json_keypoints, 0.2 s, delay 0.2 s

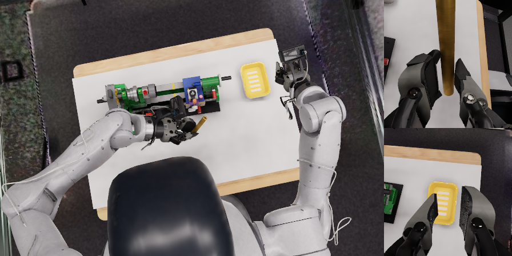R 457 -398 260, 80 12 -58, 13 -99 -2, 25. L 314 -90 186, -15 -89 -44, -93 -3 38, 14. Camera 155 -49 1361, 14 -3 -99, -20 -98 0
{"right": {"points": [360.5, -411.9, 330.2, 454.2, -375.8, 260.8, 459.9, -420.4, 259.8]}, "left": {"points": [331.7, 16.2, 238.7, 297.9, -90.5, 192.4, 329.2, -89.6, 179.6]}}

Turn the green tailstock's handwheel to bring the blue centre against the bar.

{"right": {"points": [360.9, -412.6, 324.0, 454.4, -371.4, 257.3, 462.4, -415.0, 256.2]}, "left": {"points": [336.6, 15.5, 248.5, 310.0, -87.8, 192.6, 328.7, -86.9, 185.6]}}
